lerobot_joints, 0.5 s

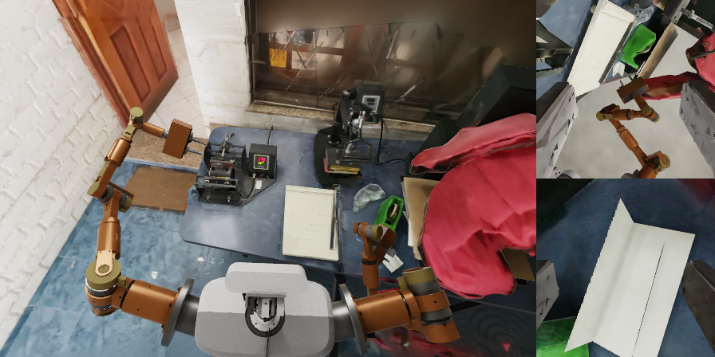R joints 106 -93 -83 -118 -49 132 105, 280 -529 94, -8 -68 -73, -75 52 -40, 50. L joints 19 59 -49 -36 -128 89 -36, 662 317 303, -10 -91 -40, 45 -40 80, 41. Camera -140 -3 1265, 56 1 -83, 4 -100 1
{"right_j1.pos": 105.9, "right_j2.pos": -92.8, "right_j3.pos": -83.3, "right_j4.pos": -118.4, "right_j5.pos": -48.5, "right_j6.pos": 131.9, "right_j7.pos": 105.2, "right_grip.pos": 60, "left_j1.pos": 19.2, "left_j2.pos": 59.3, "left_j3.pos": -48.8, "left_j4.pos": -36.3, "left_j5.pos": -127.8, "left_j6.pos": 89.1, "left_j7.pos": -35.7, "left_grip.pos": 49}

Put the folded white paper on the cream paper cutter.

{"right_j1.pos": 105.0, "right_j2.pos": -92.7, "right_j3.pos": -83.8, "right_j4.pos": -118.2, "right_j5.pos": -48.8, "right_j6.pos": 131.3, "right_j7.pos": 105.8, "right_grip.pos": 59, "left_j1.pos": 19.2, "left_j2.pos": 59.3, "left_j3.pos": -48.8, "left_j4.pos": -36.3, "left_j5.pos": -127.8, "left_j6.pos": 89.1, "left_j7.pos": -35.7, "left_grip.pos": 50}
